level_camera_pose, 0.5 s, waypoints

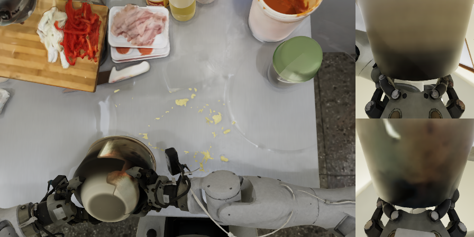R -178 689 -83, -96 28 5, 12 57 -81, 116. L -251 688 -97, 90 29 33, -11 -57 82, 114. Camera 855, -7 99 13, 100 7 0
R455672229404528505512557419116 L437672226590529533489443582114

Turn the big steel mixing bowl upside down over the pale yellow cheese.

R453678239405532494514526405110 L438678237592532522486473595109
